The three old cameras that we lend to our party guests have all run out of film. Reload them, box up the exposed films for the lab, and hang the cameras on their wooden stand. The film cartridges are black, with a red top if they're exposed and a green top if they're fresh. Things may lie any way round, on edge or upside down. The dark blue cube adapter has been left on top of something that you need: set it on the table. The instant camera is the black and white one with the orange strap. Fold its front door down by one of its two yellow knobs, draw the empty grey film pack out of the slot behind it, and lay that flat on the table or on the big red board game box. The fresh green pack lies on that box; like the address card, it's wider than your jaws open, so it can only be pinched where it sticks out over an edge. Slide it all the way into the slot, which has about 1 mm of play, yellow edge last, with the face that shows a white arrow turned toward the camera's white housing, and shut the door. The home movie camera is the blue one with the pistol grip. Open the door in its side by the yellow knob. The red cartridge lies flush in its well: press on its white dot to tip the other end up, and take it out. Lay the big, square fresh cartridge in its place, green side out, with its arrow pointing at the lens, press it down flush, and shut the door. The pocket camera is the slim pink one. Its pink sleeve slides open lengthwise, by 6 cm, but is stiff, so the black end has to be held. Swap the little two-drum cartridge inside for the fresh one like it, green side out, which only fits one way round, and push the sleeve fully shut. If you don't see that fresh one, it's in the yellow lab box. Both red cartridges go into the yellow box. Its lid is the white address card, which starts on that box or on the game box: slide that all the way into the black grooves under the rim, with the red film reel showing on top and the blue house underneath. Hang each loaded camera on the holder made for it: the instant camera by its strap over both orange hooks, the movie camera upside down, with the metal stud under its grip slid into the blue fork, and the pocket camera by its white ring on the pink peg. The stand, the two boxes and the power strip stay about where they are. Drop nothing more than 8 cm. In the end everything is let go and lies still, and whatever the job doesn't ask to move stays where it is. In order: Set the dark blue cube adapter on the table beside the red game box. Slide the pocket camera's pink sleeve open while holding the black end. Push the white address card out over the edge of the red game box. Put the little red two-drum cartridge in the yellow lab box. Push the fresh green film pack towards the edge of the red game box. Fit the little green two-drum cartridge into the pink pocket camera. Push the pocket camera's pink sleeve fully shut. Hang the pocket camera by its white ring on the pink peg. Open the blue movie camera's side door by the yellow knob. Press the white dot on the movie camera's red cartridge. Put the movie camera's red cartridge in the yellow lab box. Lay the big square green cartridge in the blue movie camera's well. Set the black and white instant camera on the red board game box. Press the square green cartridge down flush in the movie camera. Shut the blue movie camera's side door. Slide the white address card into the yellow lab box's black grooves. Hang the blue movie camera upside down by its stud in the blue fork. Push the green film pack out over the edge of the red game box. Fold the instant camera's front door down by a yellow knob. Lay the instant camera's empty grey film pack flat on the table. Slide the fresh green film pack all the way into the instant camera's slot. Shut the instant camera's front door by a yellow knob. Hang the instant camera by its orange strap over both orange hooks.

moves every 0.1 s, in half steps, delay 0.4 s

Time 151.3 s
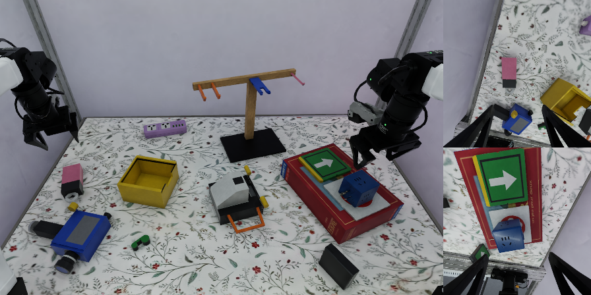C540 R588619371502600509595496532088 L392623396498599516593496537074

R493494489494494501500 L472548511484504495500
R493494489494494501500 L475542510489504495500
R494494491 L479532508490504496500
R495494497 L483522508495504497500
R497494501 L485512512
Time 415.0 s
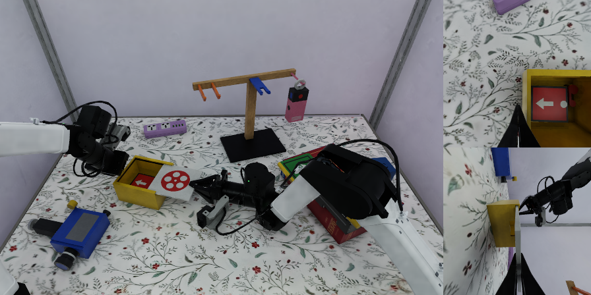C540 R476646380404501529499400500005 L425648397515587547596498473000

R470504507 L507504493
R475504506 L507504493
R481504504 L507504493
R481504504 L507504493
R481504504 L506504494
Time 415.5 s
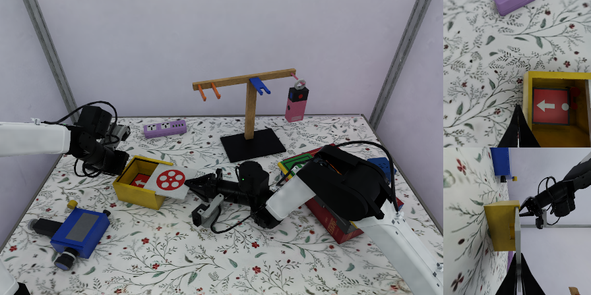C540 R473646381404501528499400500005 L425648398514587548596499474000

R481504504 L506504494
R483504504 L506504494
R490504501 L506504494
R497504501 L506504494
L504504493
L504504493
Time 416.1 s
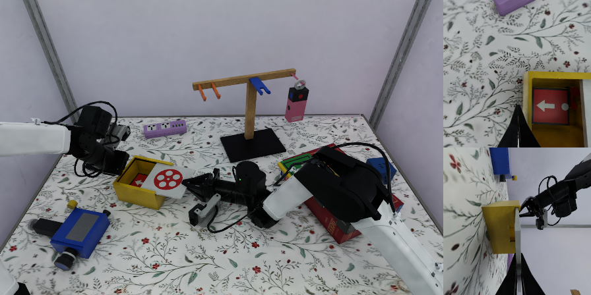C540 R471646382404500529500400500005 L425648398514587548596499473000

L504504493
L504504493
R492502502 L504504493
R485502505 L504504493
R478502505 L504504493
R475502506 L503504495
R475502506 L503504495
R475502506 L503504495
R475502506 L503504495
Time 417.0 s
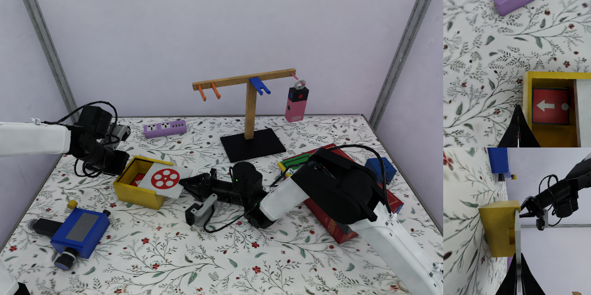C540 R469646382404499529501400500005 L426648398514587548596499473000

R475502506 L502504497
R473502504 L502502497
R473502504 L502504497
R475502506 L502502497
R475502506 L502502497
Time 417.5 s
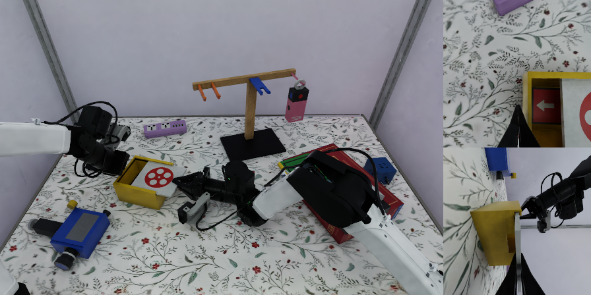C540 R464646384404499529501400500005 L426648397515587548596498473000

R475502506 L501502498
R476502504 L499502497
R483502504
R486502503
R485502502
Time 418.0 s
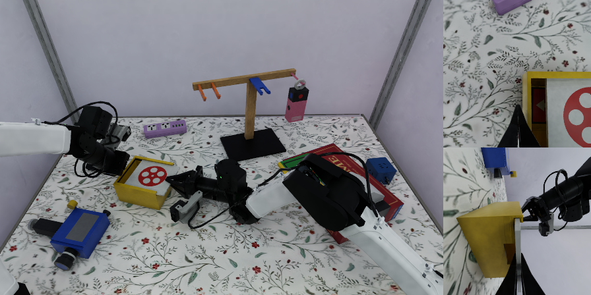C540 R459646385404499529501400500005 L426648397515587547596498473000

R483500504
R482500503
R486500503
R492502502
R496500500
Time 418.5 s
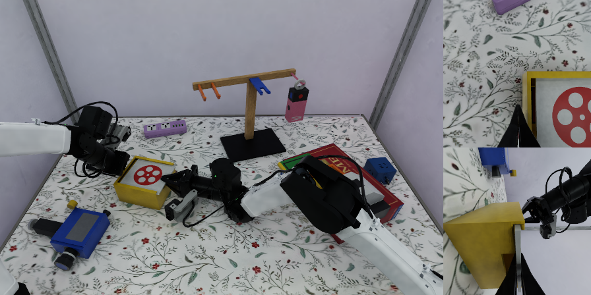C540 R456646386404499529501400500005 L426648397515587547596498473000

R496500500
R496500500
R496500500
R496500500
R496500500
R496500500
R496500500
R496500500
R496502500
R496500500
R497496501499500497522
R500492500499500497522
R500490500501500498518
R502494501
R508498498
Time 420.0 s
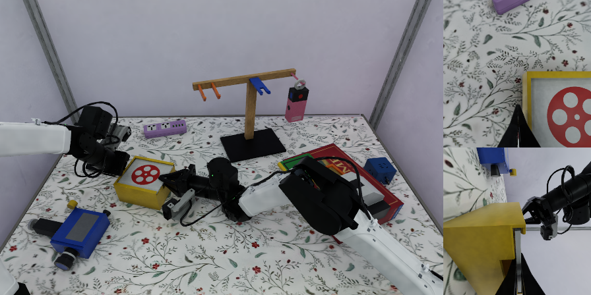C540 R455647387404500529501400501007 L426648397515587547596498473000

R515498495
R520498494 L485492505
R526498493 L471484508
R530498490 L466468509
R531496492 L461450513
R535496494 L457424523506496502500
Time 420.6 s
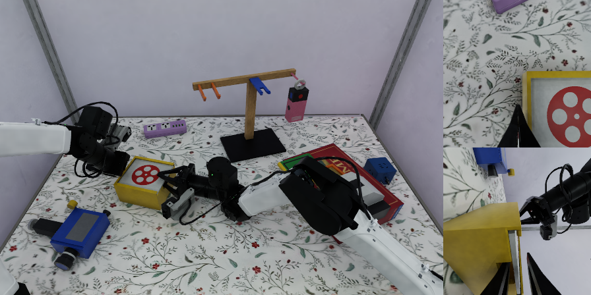C540 R455646387404499529502400502025 L426649397516587547596498472000

R535494496 L455400538512494503500
R541476495505500496500 L445394531513478501500
R548460492507500497500 L430398524511464502500
R554444497502500497500 L422412507508448503500
R559426504503502499500 L416418501506438502500
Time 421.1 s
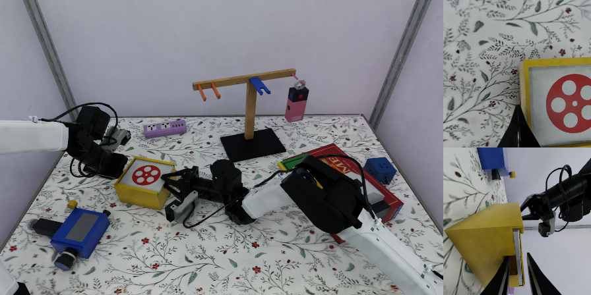C540 R457647384404499530501400503025 L426649393519591538595492469000

R559398530495508504500 L417424500508432503500
R557378553490514508500 L413432499508430505500
R558374565482518510500 L411438498507428507500
R563384566477520509500 L410446493506426509500
R566400561472522506500 L409454487505424510500
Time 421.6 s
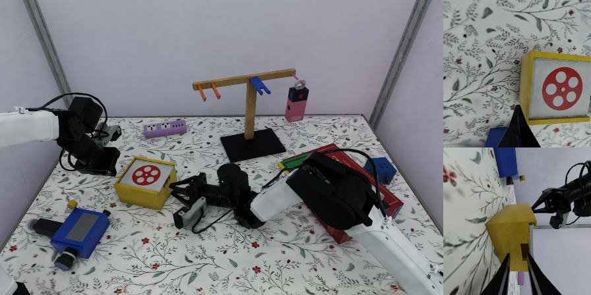C540 R464651381405510530493401512025 L423643388519593530598486484000

R571408559471526505500 L407458482506424513500
R574412554469528504500 L408464477505424515500
R579412550471528505500 L408466477505424515500
R583412548471528505500 L409468475505424518540
R587412546471530505500 L407470474507424519540
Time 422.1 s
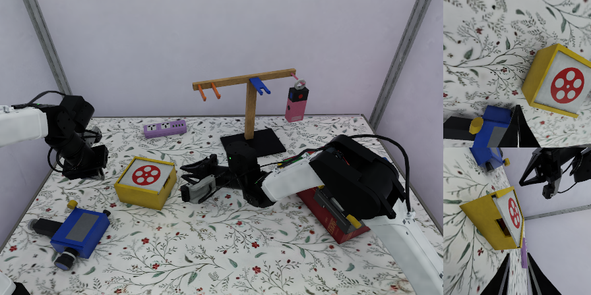C540 R472642391409520537494407536025 L417640380512596525596483520000

R589414540472530506500 L408470473506426520540
R590416533472532506500 L408470473508426521518
R592418527472532506500 L408472473509426523513
R593420526473532504500 L411474469508426524500
R596422521475532506500 L412476468510426525500
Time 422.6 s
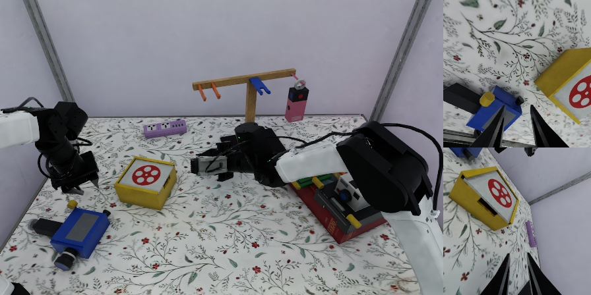C540 R484637398418535545500421561025 L411641370503598517584488553042

R598424517475532506500 L411476469509426527500
R600426514477534507500 L410482467511426528500
R599428508477534507500 L410484467510426530500
R599430504477534507500 L409498468511430531500
R598432498477534507500 L408506473513434532500
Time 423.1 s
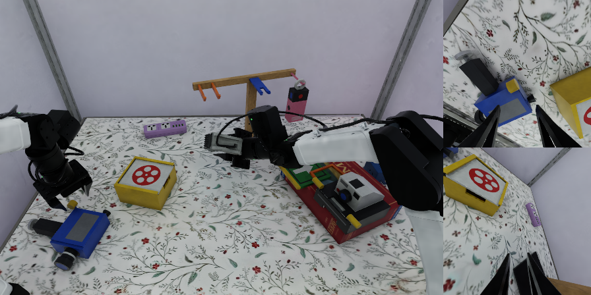C540 R496632401427547550511437577025 L406642362496599511564494577055

R599434494480534506500 L419500489514450530500
R599436489480534506500 L430486510518466528500
R598438487481534504500 L440472531523478527500
R598442484482532505500 L442470532523484527500
R596444480482532505500 L443470530522486526500
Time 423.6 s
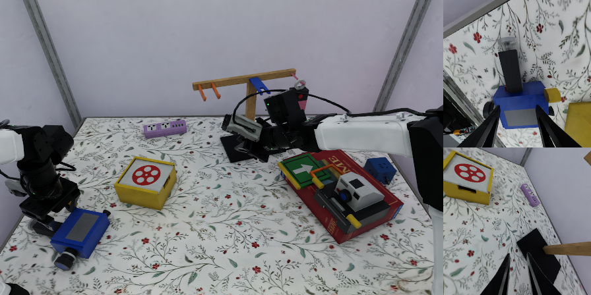C540 R511627401438559552529456585025 L400647351489599500535504594055

R595446477484532506500 L443470530522488526500
R593448473485532505531 L450472527518490523500
R592450471485532505531 L458478521513494520500
R590452467486532503520 L471484515508496517500
R589454464486532503500 L481488512504498512500
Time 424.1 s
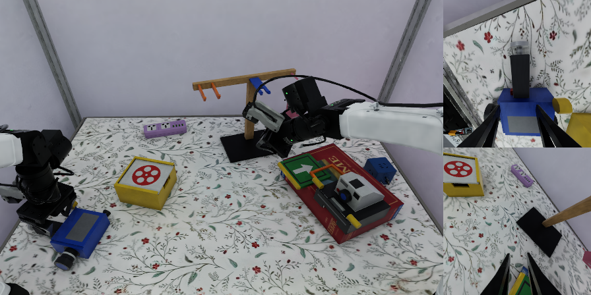C540 R526623397450570551547473584025 L397647350486599501527503596055

R588456461486532503500 L487490509503500507500
R587460460487532501500 L493492507
R583462458489532502500 L497496505
R579464458490530501500
R561470470496520502500
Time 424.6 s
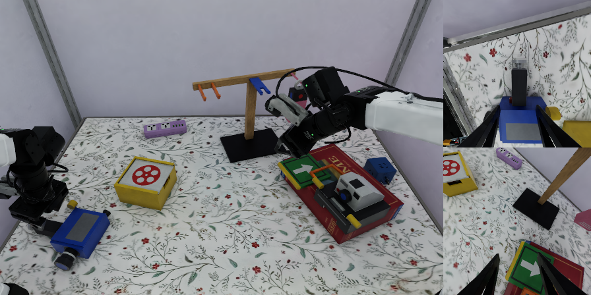C540 R541619390461579547566488574055 L392645352477597506522500597055

R557470474499518502500
R552472478499516502500
R550472477500516500500
R540472485504512500500
R535468489508510503500
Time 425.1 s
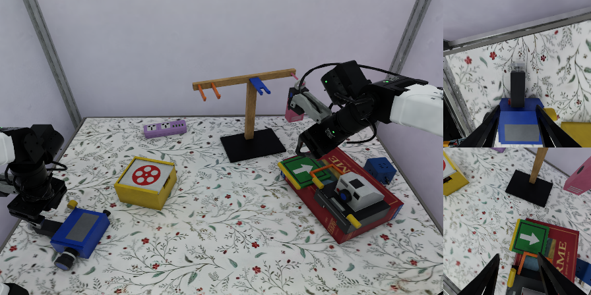C540 R552616383469585543578497562055 L391644353476597506522499598055

R533468493510508504500
R533470493510506504500
R532472494511506502500
R530474493509506501500
R530474493509506501500
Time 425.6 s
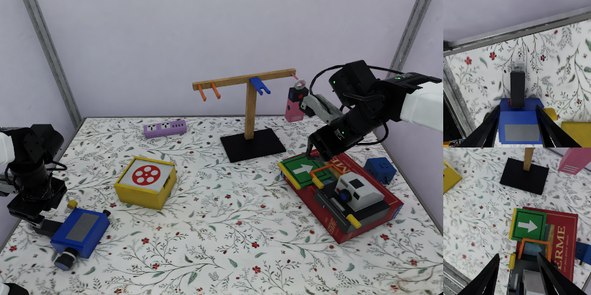C540 R557616378474588539584500555055 L391644353476597506523499597055

R529474495509504501500
R526474500512502500500
R520472506513500501500
R516474508515498502500
R514472509517498504500
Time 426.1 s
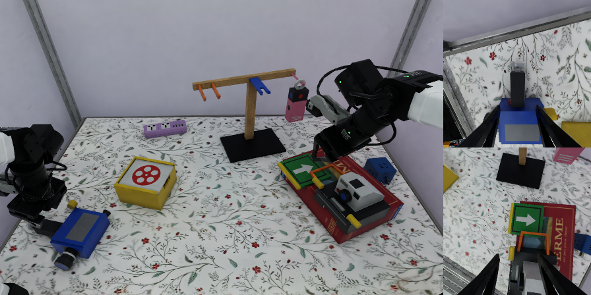C540 R560615376476590538586502551055 L391644353477597506523499597055

R512472510517498504500
R510472511517496504500
R503480514513496501500
R497494512509494501500
R495504508503496499500
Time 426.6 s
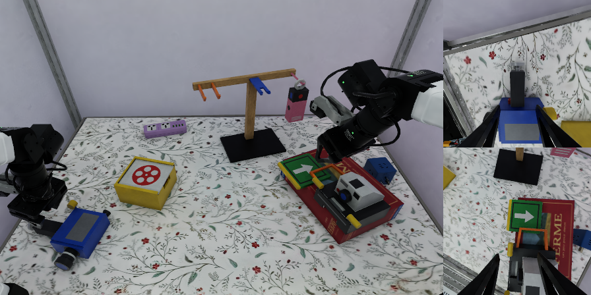C540 R562615375477590538588502548055 L392644353477597506523499597055

R497506505
R499504502
R499504502
R500504500
R500504500
